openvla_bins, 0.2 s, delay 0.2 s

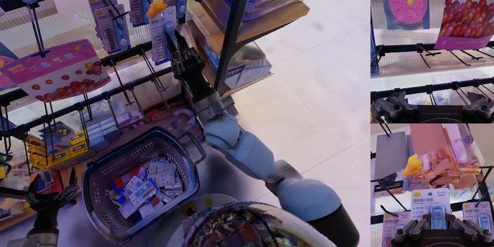R -36 -236 553, -47 -88 -9, 81 -47 35, 24. L -401 145 655, -19 -77 61, 98 -18 8, 104. Camera 1378, 0 -40 -91

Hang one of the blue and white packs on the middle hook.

126 124 129 128 129 129 26 128 128 128 128 128 128 255
